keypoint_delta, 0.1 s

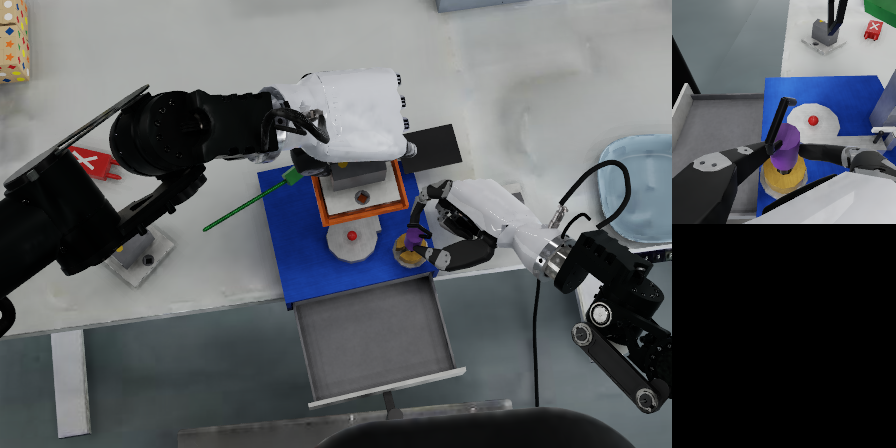R 89 1066 302, -87 46 -19, -21 1 98, 19, tips -15 124 191, -16 171 200, -26 128 150, -48 134 144, -69 139 137. L 21 876 323, 6 98 -19, 97 -2 22, 51, tips 57 120 194, 59 192 202, 60 136 146, 80 139 136, 101 145 128. Camera 1181, 0 96 29, 100 0 0

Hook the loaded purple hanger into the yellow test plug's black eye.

R506500486488500547501500511t500499500i500500500 L499508499480501492513498499t500500500i500500500
